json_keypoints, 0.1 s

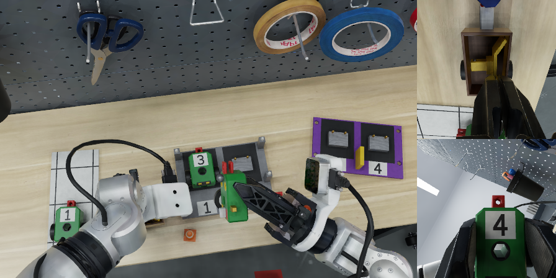R 242 7 250, 49 79 36, 45 12 -88, 40. L 256 159 37, 3 2 -100, -100 -9 -3, 2. Camera 107 55 787, 35 -3 -94, -10 -100 0
{"right": {"points": [182.4, -88.4, 207.2, 228.0, 3.3, 276.4, 255.2, 10.2, 223.4]}, "left": {"points": [253.0, 156.7, 157.1, 245.4, 157.6, 36.8, 267.4, 159.6, 37.5]}}

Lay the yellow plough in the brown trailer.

{"right": {"points": [182.4, -88.5, 207.2, 230.5, 4.0, 271.5, 252.7, 9.6, 228.3]}, "left": {"points": [252.8, 157.0, 155.7, 236.5, 157.5, 35.4, 273.5, 160.8, 36.1]}}
